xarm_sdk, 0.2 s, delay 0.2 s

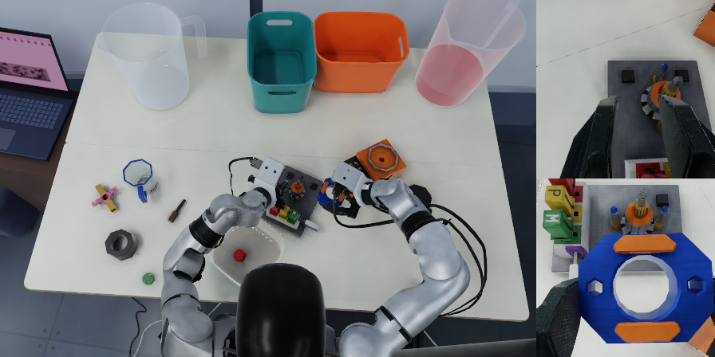R 346 -125 114, 28 60 -75, 92 -39 2, 72. L 374 -1 108, 68 -38 -62, -45 -89 6, 25. Camera -16 21 990, 41 1 -91, 5 -100 1
right.set_servo_cartesian([346.3, -125.0, 113.6, 178.2, -41.4, 68.2])
right.set_gripper_position(743)
left.set_servo_cartesian([374.2, -0.5, 107.8, 174.2, -51.2, -22.0])
left.set_gripper_position(254)

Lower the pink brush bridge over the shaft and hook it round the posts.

right.set_servo_cartesian([359.4, -96.0, 115.9, 180.0, -38.9, 66.5])
right.set_gripper_position(577)
left.set_servo_cartesian([368.0, 54.0, 114.8, 168.7, -50.5, -12.4])
left.set_gripper_position(272)
